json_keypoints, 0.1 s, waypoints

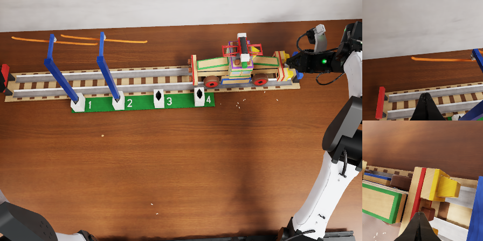R 536 -338 96, 47 57 -67, 24 -81 -53, 0. L 439 438 311, 89 -6 -45, -7 -100 -2, 0. Camera 29 22 899, 37 -1 -93, -4 -100 0
{"right": {"points": [479.6, -406.8, 176.5, 533.5, -329.7, 101.4, 538.3, -345.9, 90.8]}, "left": {"points": [331.8, 444.5, 365.3, 438.0, 427.8, 311.1, 439.5, 447.7, 311.5]}}

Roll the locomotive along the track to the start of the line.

{"right": {"points": [479.9, -406.0, 177.9, 533.8, -329.6, 102.1, 538.4, -345.9, 91.5]}, "left": {"points": [344.1, 453.9, 296.7, 448.6, 431.4, 241.1, 451.4, 451.2, 242.0]}}
